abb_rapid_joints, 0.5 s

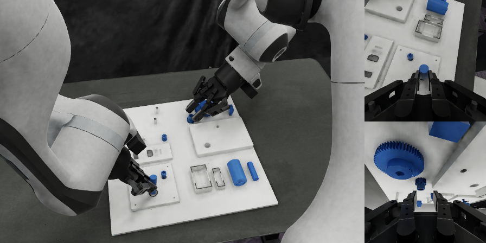R joints 0 38 -7 -108 55 109 -11, 544 -155 49, -20 75 -63, -97 -23 3, 31. L joints -25 7 -7 -154 -89 156 81, 331 2 59, 2 -52 -86, -96 -25 13, 15. Camera -107 9 720, 67 -13 -73, -19 -98 0
T_ROB_R: MoveAbsJ [0.0,38.3,-7.1,-108.4,54.7,109.2,-11.3], vmax, fine, tool0;
T_ROB_R: g_MoveTo 30.7;
T_ROB_L: MoveAbsJ [-25.4,7.3,-7.4,-153.8,-89.3,156.0,80.5], vmax, fine, tool0;
T_ROB_L: g_MoveTo 14.6;

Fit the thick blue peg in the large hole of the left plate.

T_ROB_R: MoveAbsJ [-0.2,39.1,-6.6,-107.8,55.4,111.0,-13.0], vmax, fine, tool0;
T_ROB_R: g_MoveTo 30.6;
T_ROB_L: MoveAbsJ [-25.3,9.3,-7.4,-152.8,-89.8,156.1,82.4], vmax, fine, tool0;
T_ROB_L: g_MoveTo 0.2;
